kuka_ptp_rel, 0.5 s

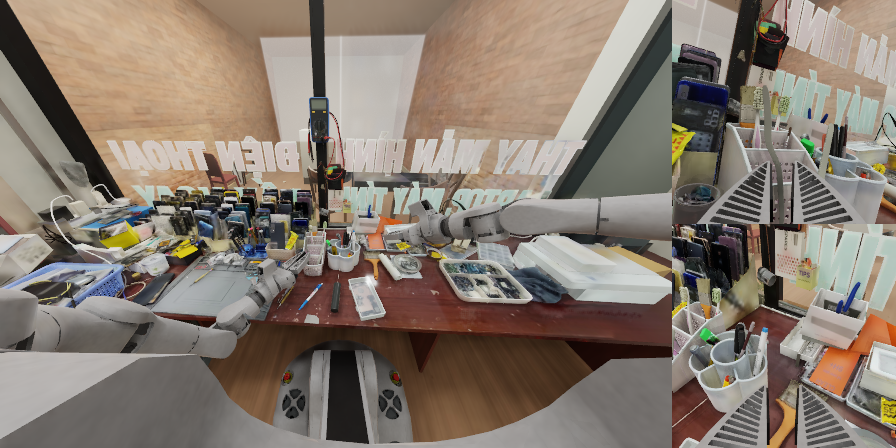R joints 21 -79 -128 -119 87 -14 -9, 381 -183 207, 69 42 -58, 52 -85 0, 26. L joints 41 46 111 -65 -98 -63 -19, 389 157 101, 85 -52 5, -52 -83 21, 18. Base. Camera -235 25 618, 86 0 -50, 0 -100 0

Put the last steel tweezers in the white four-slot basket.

R: GRIP(26.5)
L: PTP_REL {A1 -1.14, A2 1.59, A3 1.70, A4 -2.60, A5 2.33, A6 -0.21, A7 2.80}
L: GRIP(17.9)
